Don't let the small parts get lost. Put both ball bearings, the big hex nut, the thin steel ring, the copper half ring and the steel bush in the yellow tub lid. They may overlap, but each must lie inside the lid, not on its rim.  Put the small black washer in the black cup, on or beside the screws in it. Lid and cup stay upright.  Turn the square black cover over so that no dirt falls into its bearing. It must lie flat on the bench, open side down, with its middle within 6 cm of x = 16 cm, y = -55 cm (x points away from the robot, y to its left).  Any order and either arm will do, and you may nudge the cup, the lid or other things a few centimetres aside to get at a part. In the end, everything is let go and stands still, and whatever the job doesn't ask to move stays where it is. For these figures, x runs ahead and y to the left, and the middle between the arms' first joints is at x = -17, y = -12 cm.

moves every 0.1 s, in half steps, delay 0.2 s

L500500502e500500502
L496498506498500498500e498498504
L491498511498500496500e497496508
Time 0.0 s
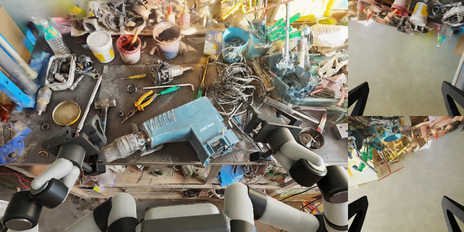C563 R559641326492534594404472502089e607690251 L437640318495535594407533483089e400690236

L487494517496498494500e495494514
L484494523497498492500e493492518
L478492528495496490500e492488521
L475492534495496490500e492486523
L473492540493494489500e490482527
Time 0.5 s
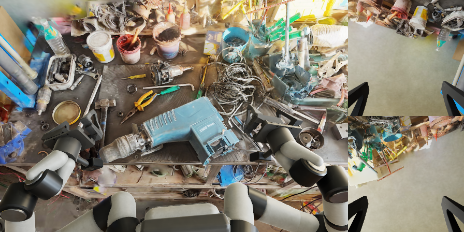C563 R559641326492534594404472502089e607690251 L434640322497538592409538482089e399689238

L473494544491494487500e490478529
L473496546489494487500e490476531
L470498548487494487500e490474531
L472500552487492489500e492470531
L472500552485492489500e492468531
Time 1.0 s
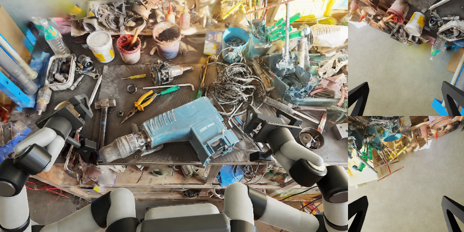C563 R559641326492534594404472502089e607690251 L427641334499547588415546474089e397685245

L474506552483492491500e494464532
L474508552483490491500e494464530
L476512550481488493500e496462528
L476518548481488493500e496460526
L477518542480488495500e498460524
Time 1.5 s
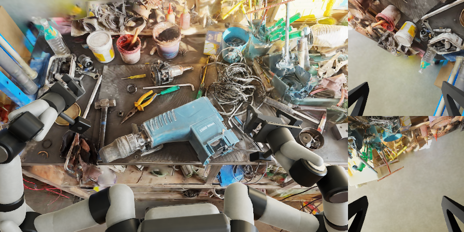C563 R559641326492534594404472502089e607690251 L420645348500562579423550461089e395677253

L477524538478486496500e500458522
L476526532476484498500e501456518
L476526526478484498500e503456514
L474530522478484500500e503458512
L473534514478484502500e505458508
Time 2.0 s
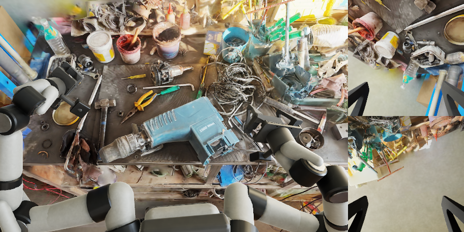C563 R559641326492534594404472502089e607690251 L413655359496577563431543442089e395668258

L473532508478484504500e506458506
L472530502478484504500e508460503
L472532494478484504500e508462501
L471528490479482506500e508464497
L469528486481484507500e508466495
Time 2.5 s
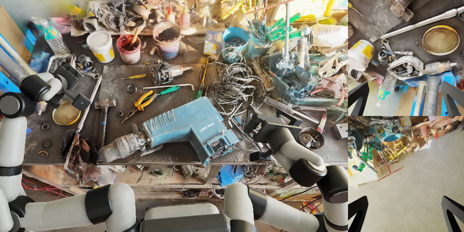C563 R559641326492534594404472502089e607690251 L407668362488589543439528426089e396659260

L471526482483484507500e507470492
L470524478483484507500e507474492
L474524476483486507500e507476492
L474520476485488507500e507478492
L478514478487488507500e507480492
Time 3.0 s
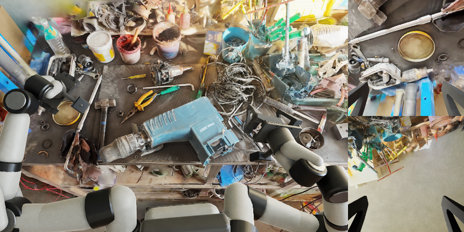C563 R559641326492534594404472502089e607690251 L400678358480595525449512415089e398652259

L479510480490490505500e507484492
L485506485494492504500e505488492
L491502487496494504500e502492494
L493502491496496504500e502494496
L496500494e502496498
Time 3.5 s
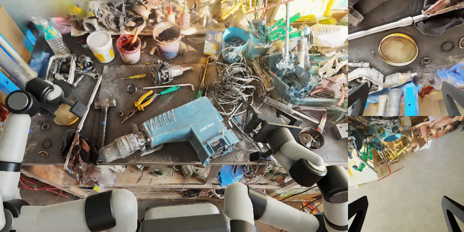C563 R559641326492534594404472502089e607690251 L395683354475596514455502411089e399648257

L500496498
L504496500
L502494500
L502494500
L502496500
L504496500
L504496500
L504496500
L502494500
L502494500
L502496500
L504496500
L502496500
L492504501
L482512501
L464526501502498500488
L452540502502496500488
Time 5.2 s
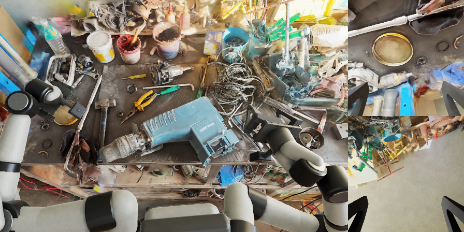C563 R559641326492534594404472502089e607690251 L393684352474596512457499410089e399648257

L440546502500494502482
L442550502500496500489
L452544500500498500494
L452544500500498500488
L448546502500496500488
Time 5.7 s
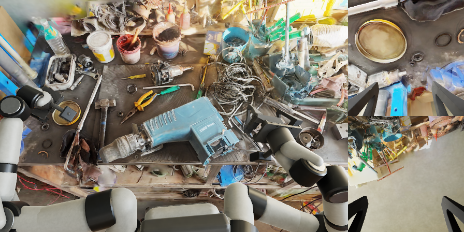C563 R559641326492534594404472502089e607690251 L380693353472595512460500408065e399650257

L448548504500496500494
L453548507502498498500
L455544507e501518518
L460540505500498500500e501516518
L481522509
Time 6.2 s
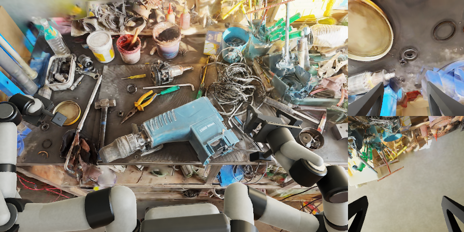C563 R559641326492534594404472502089e607690251 L366704352471595510464499407052e398655260

L493514514
L489516509
L486520505
L492524505502500498500
L496520506
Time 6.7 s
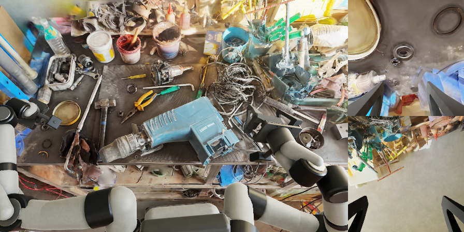C563 R559641326492534594404472502089e607690251 L359710352470595509465498406052e398658262

L500512506
L500510506
L504512506
L502516504
L502518504
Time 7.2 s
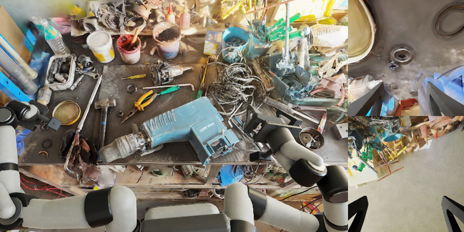C563 R559641326492534594404472502089e607690251 L358713352471595510465499406052e397660263

L504512504
L506506504
L504502504
L504502506
L504502506
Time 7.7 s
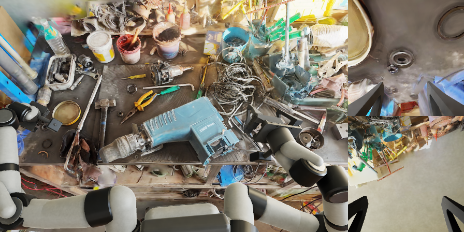C563 R559641326492534594404472502089e607690251 L358715352471595510465499406052e397660263

L506504504
L506504504
L504502504
L504502504
L504502504
L504502504
L504502504
L504502502
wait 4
L500514502
L498528504
L500538504
L502538502
L500526500
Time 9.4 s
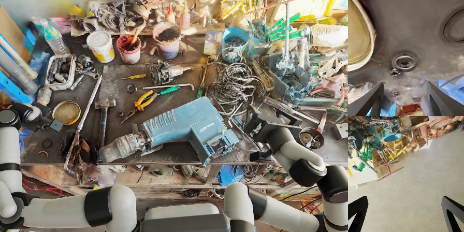C563 R559641326492534594404472502089e607690251 L358718353471595511464500407052e397662264

L500520500
L500518502
L500516500
L502514500
L500512500
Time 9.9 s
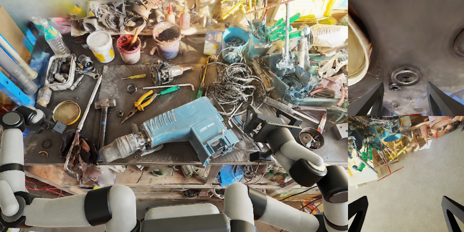C563 R559641326492534594404472502089e607690251 L358724354471595511465500407052e397664264

L500512500
L500514500
L502514500
L502514500
L502514500500500500460
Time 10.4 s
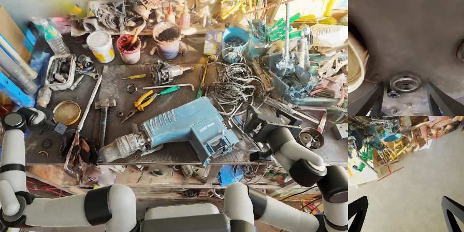C563 R559641326492534594404472502089e607690251 L358726354471595511465500406052e397665264

L502514498498500500460
L504512496498500498461
L502512496498500498464e500508504
L502510496498500498464
L502510494498500498464
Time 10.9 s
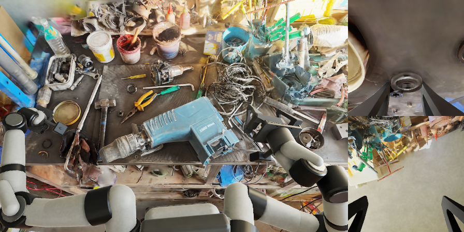C563 R559641326492534594404472502089e607690251 L358726354470595512465500406038e397664264

L502510494
L504510494
L504510494
L504510494
L504510494
L504510494
L504510496
L502510496
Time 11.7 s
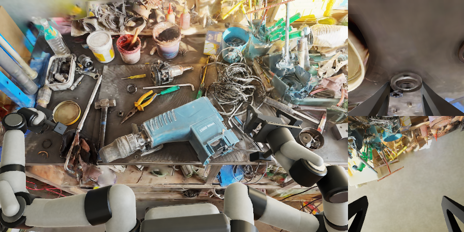C563 R559641326492534594404472502089e607690251 L358726354470595512465501406037e397665264

L500508496
L500508496
L502508496
L502508496
L502508496
L500508496
L500508496
L502508496
L502508496
L502494496
L502480496
L508458501
L513438509
L534436527
L551450538
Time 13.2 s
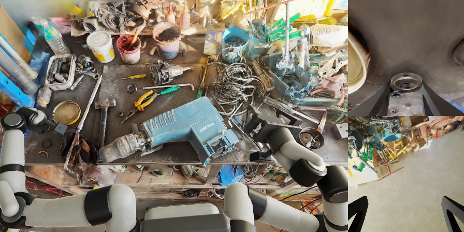C563 R559641326492534594404472502089e607690251 L359724353472596509465499406037e397664264

L546468533
L548482532
L554486534
L544484531
L538486529
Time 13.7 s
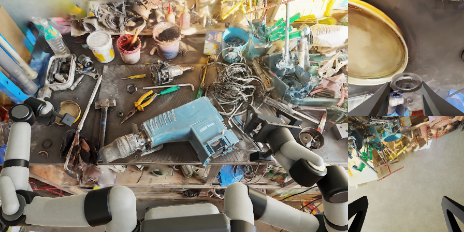C563 R559641326492534594404472502089e607690251 L370718359472596510465499406037e398663266

L536488527
L534486525e509490517
L532490524e511488517
L520486526504498504490
L518480527506500504490
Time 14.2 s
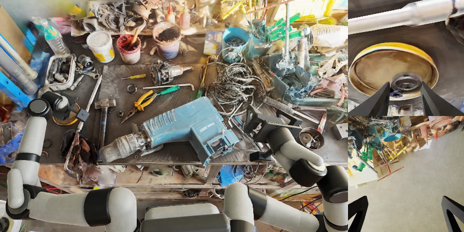C563 R559641326492534594404472502089e607690251 L381720364473596508464498407037e399665270

L517494519
L511502513
L509504511e505492508
L505498508e506484506
L497492510
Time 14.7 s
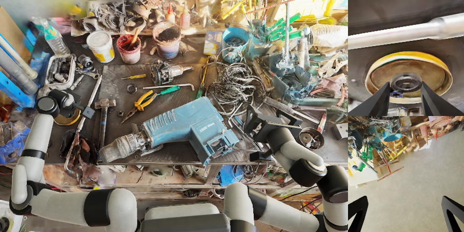C563 R559641326492534594404472502089e607690251 L386721368472595509464499407037e400666272

L493486514506498500490
L493496510
L495496508
L497496510
L495500508
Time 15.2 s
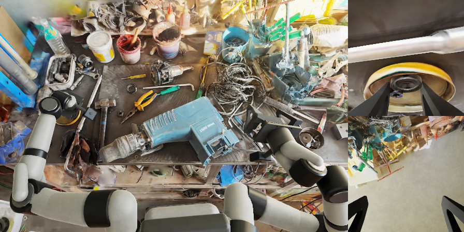C563 R559641326492534594404472502089e607690251 L386724368472596509464498407037e401665273

L497498508504500502514e504490502
L497496508504500502510e504488502
L497494508504500502509
L497494508
L498494506
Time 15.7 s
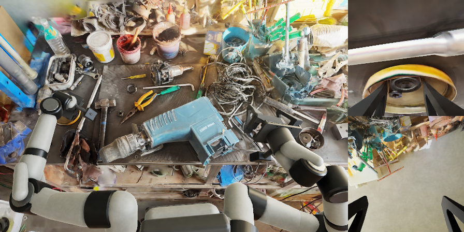C563 R559641326492534594404472502089e607690251 L386724368471595510464499407044e401664273

L500494506
L498494506
L498494506
L498494506
L498494506
L498494506
L498494506
L498494506
L498494504
L500496502
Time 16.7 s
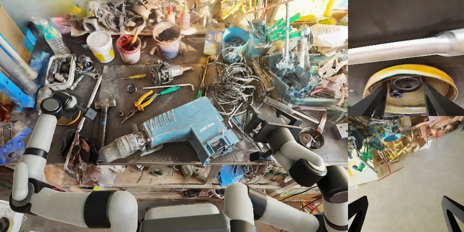C563 R559641326492534594404472502089e607690251 L386724368471595510464499407045e401664273

L500496502
L500496502
L498496502
L500496502
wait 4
L498486502
L500472502
L493458489498506498500
L486454475494514494500
L466462451494518494505
L453472436494522496505
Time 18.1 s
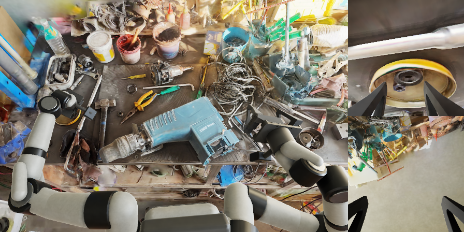C563 R559641326492534594404472502089e607690251 L387721368473596511460500408045e401662272

L462484449496518496500
L464490449494516494505
L464496441495522492500
L460496441494520494500
L458494441494518494500
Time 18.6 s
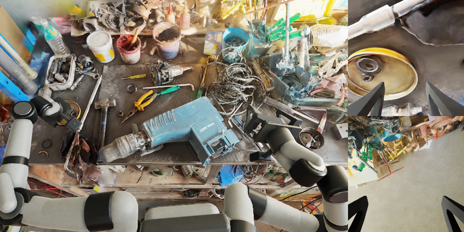C563 R559641326492534594404472502089e607690251 L379716356481598511444498417051e399656265

L468494445497520492500
L468496449496518494500
L476496468496510498500
L480496474496508498505
L484496475498510498505
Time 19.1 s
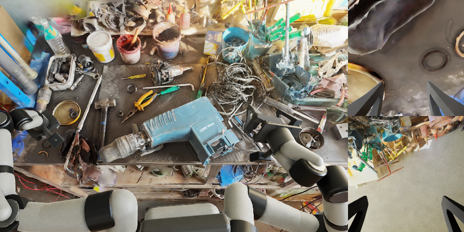C563 R559641326492534594404472502089e607690251 L372716343489599510431499428052e399654261

L482496475498510498500
L486498477498508498500
L485496483498506498500
L491496487
L489496489
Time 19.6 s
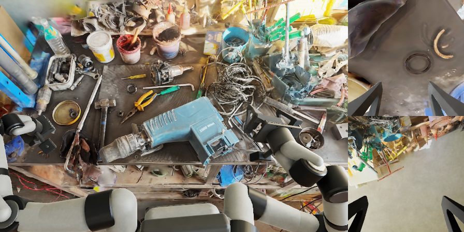C563 R559641326492534594404472502089e607690251 L369716337492599508426500433056e398654260

L493498487500506500500
L491496485498508500500
L489494485
L493496491
L496498496
